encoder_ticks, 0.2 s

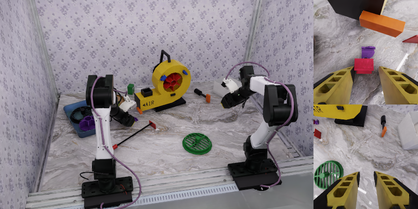R joints -8 68 47 -37 -21 -29, 302 -285 147, 54 28 -79, 45 -89 -1, 28. L joints -8 111 59 -11 26 40, 408 191 17, 36 -46 -81, -79 -62 0, 48. Camera -735 226 941, 80 -13 -58, -16 -99 0
1958,2823,2587,1627,1806,1717,28,1960,3315,2723,1926,2340,2500,48

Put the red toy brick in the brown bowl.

1958,2823,2587,1627,1806,1717,28,1963,3324,2747,1915,2346,2485,48
